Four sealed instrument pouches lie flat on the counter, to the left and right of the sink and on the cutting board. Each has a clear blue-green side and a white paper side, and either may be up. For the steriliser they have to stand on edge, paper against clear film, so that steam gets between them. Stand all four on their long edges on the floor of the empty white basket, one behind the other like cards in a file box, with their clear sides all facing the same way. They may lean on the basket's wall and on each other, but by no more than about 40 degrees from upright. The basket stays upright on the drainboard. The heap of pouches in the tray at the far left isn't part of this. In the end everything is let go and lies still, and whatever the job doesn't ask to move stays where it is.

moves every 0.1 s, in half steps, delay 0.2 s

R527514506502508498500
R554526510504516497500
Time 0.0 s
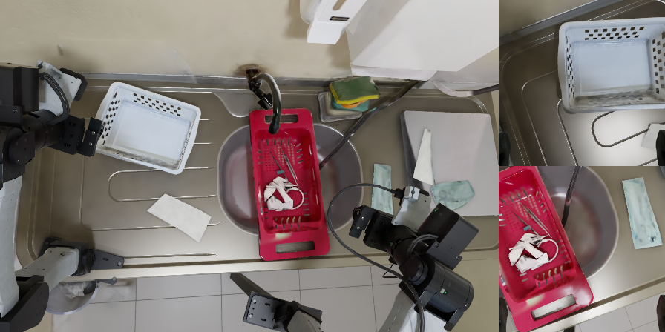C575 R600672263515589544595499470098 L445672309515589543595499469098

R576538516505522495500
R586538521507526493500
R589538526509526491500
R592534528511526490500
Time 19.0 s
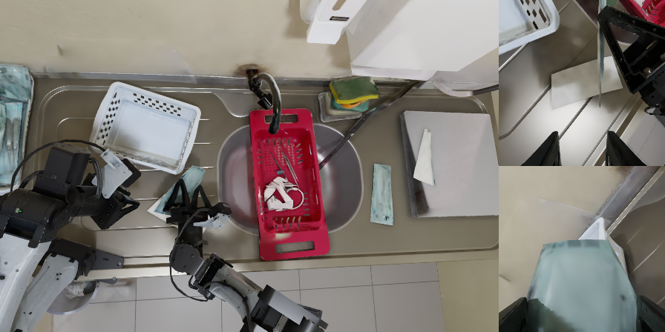C575 R501713286497511599561579493070 L470698273557581510565462434032

R477474498511500504500 L511506490495504495500
R477476496509500505500 L511506490495504495500
R479476495509500505500 L511506490495504495500
R477474496509500505500 L511504490495504495500
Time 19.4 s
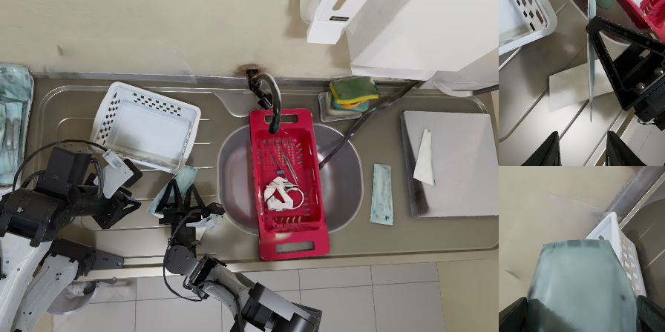C575 R497712286496507600561580496070 L471699273558581509564462433032

R483476497507500505500 L511504490493504495500
R489478496505500505500 L508502489493502495500
R495480495505500505500 L506502489495502495500
R495480495505500503500 L506502489495502495500
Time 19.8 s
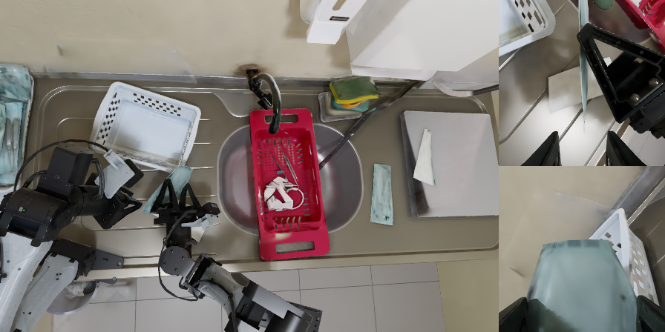C575 R495711286496506600560580498070 L471699273559580509563461433032

R495480495505500503500 L506502489495502495500
R495482495 L507502491495502497500
R495482497 L505500493
R497484496 L501500496
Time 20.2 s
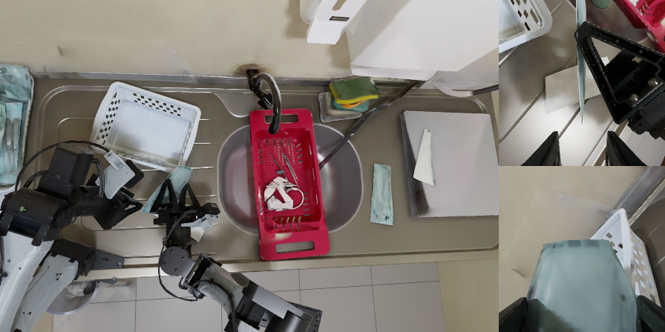C575 R494711286496505600560580498070 L471700272560580508563460433032

R500488498
R500490500
R502492500
R500492500
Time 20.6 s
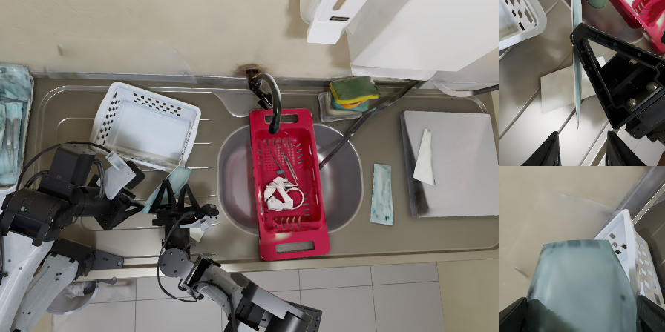C575 R494710285496504600559580499070 L472699272561579507562458433032

R500492500
R500492500
R500494500
hold
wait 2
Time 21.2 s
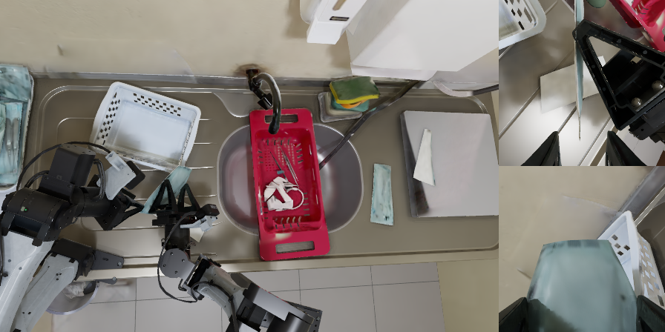C575 R494709285496503600559581500070 L472699272561579506562458433032

hold
L508520499500500500485
L514536496500500500485
L516544499502498500492
L515532508508496499500
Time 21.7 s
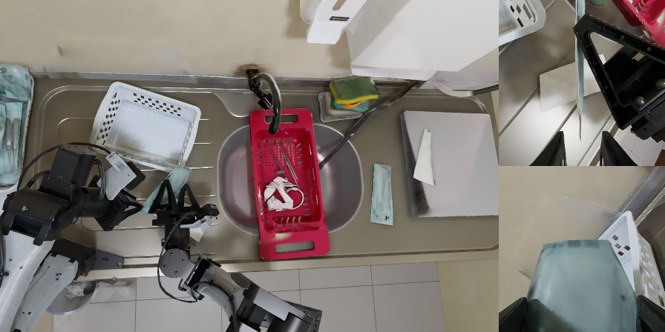C575 R494708285496503600559581500070 L472702271560580504562457434022

L517520518512496498500
L516512522512496498500
L516510522510494498500
L513508520508494499500
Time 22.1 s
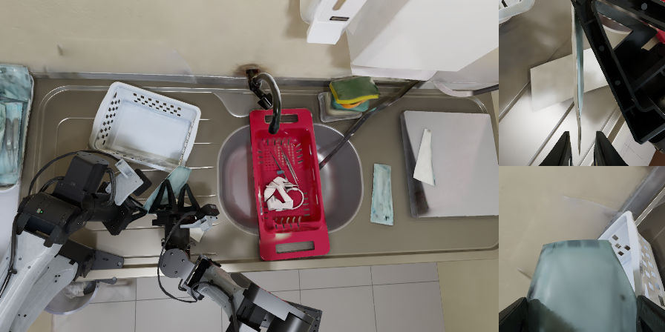C575 R494708285496503600559581500070 L475708269560580502561456434018

L513510518508494499500
L513508518508496501500
L513508518508496501500
L509502519508496501482
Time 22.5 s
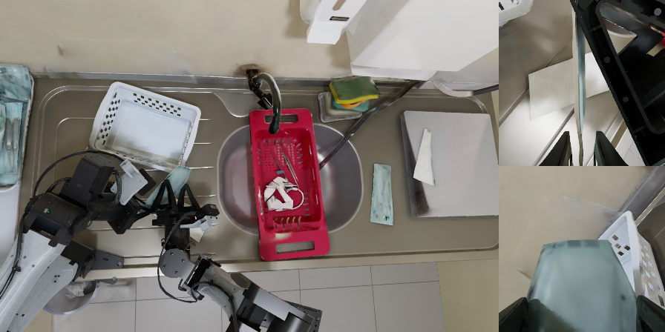C575 R494708285496503600559581500070 L477711269561579503561456434018

L505500517508494501482
L504498515506496499495
L504498515506496499500
L503498516508498499500
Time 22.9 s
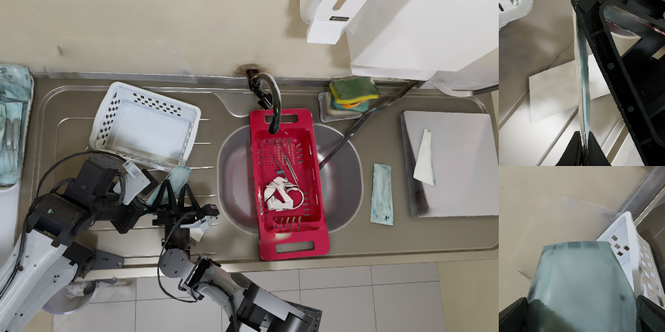C575 R494709285496504600559581500070 L477712270560580504561457434004

L503496516508498499500
L503498516508498499497
L503498516508498499497
L503498516508498499497
L502496514508498499497
L502496514508498499497
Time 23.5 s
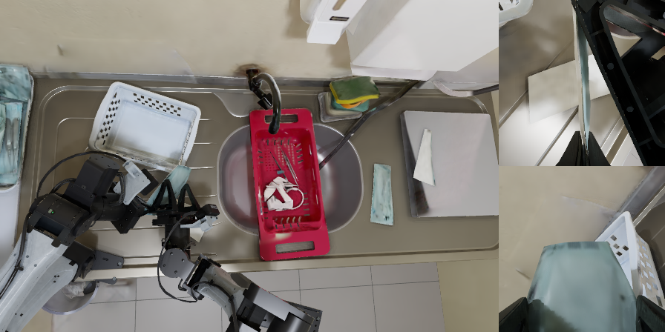C575 R494709285496504600559581499070 L478712270561579503561456435004

L504494512506498499497
L502494512506498499497
L502494512506498499497
L502494512506500499497
L504494510506500499497
L504496510506500499497
L504496510
R500498498500500502525 L502496510
R501498496500500502525 L502496510
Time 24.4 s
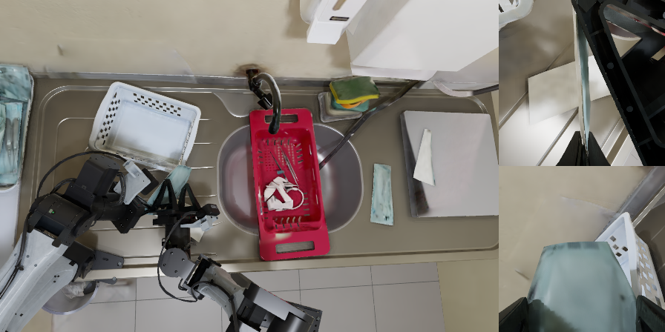C575 R494709285496504600559581499070 L478712270561579504561456434004

R525492482498498498515 L487490518503506504497
R554484471495498497500 L466490516494512511497
R581482461491498493500 L453482526494518513497
R562494472491500493500 L464490502490520512497
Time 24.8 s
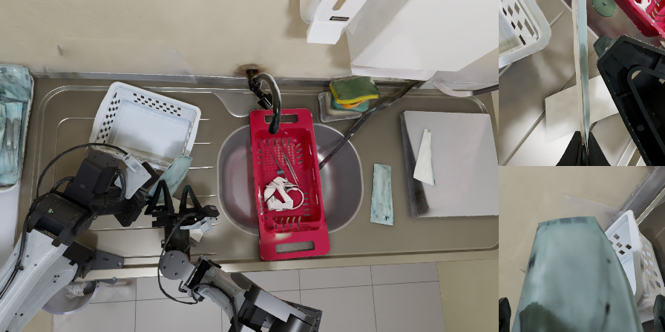C575 R495707284495503600558581500094 L478710277561578514563464431004

R567520487485498484500 L475492480490528512497
R575544500478496475500 L483486468492532513497
R597556501473494470500 L484480478492532515497
R580544504476496477500 L484486476490524514497
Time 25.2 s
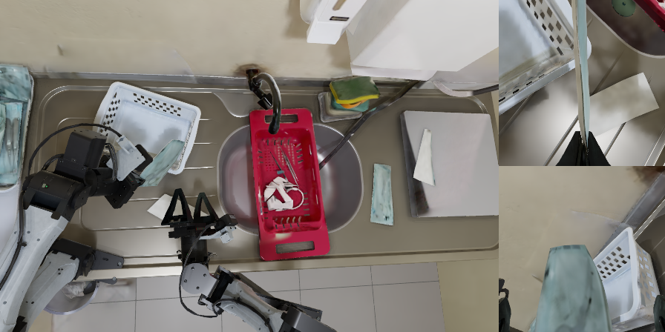C575 R505701279492505599558582501094 L473707286555582515560473425004

R573546501474494478500 L480490475488524516497
R575556498472490474500 L478492475489524518497
R593562497467490471500 L477488481491526520497
R574556494472492474500 L480492475488522516497
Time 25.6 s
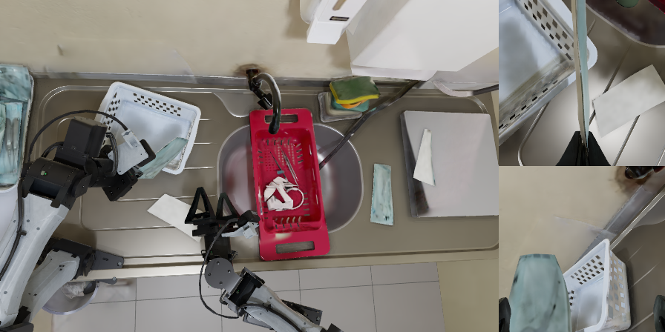C575 R516700280490511599561579497094 L472704290551585515554482418004

R568558493471488472500 L479494473488522516497
R574568492467488469500 L480494475489524518497
R592568491464488467500 L479492481489526520497
R569560489469488472500 L480496477486522516497
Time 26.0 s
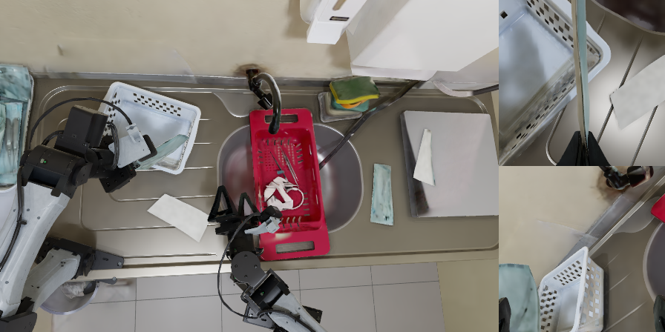C575 R529701280489519597565575493094 L470701294545588517548492412004

R563566486467484473500 L480500475486522516497
R567572485463484473500 L478502475487522518497
R583568487463486473500 L477498481489524520497
R560556484468486479500 L480500475486520516497
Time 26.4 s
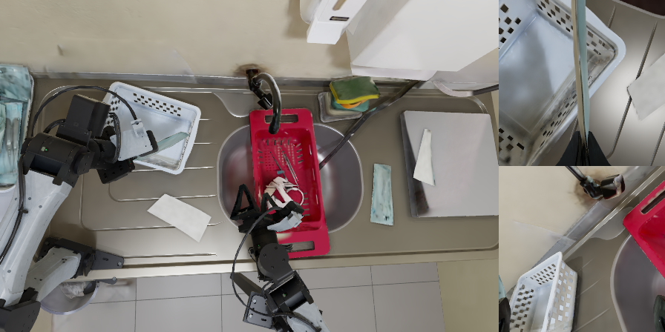C575 R542702281488528595572569488094 L468699299539590518539502408004

R554550485469482481500 L478504475486522516497
R557540489471480480500 L478506477486524516497
R578530492473482482500 L477506483489526520497
R553524490477482485500 L480506477486522516497
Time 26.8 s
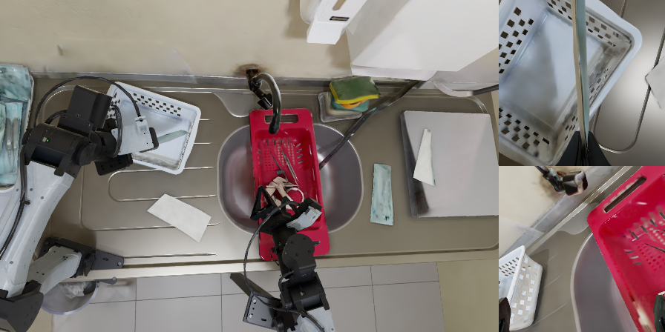C575 R555708280489542590578560481094 L467698303533592521531510405004

R547528489475480486500 L480508477488522516497
R551532488473478486500 L478510479488522516497
R575532490471482484500 L477512485491524520497
R557526489476484488500 L481512483488520516497
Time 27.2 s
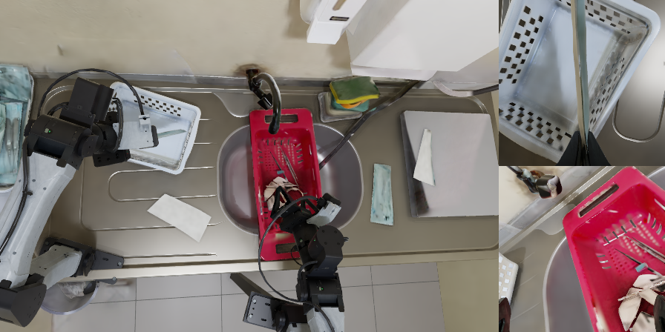C575 R567709280489550586582553480094 L465698307527594523520518404004

R549526488476480488500 L482512487490522516497
R555528487476480488500 L482514491490524516497
R577530488474484488500 L481516495493526517497
R559528487478486491500 L482514489490520514497
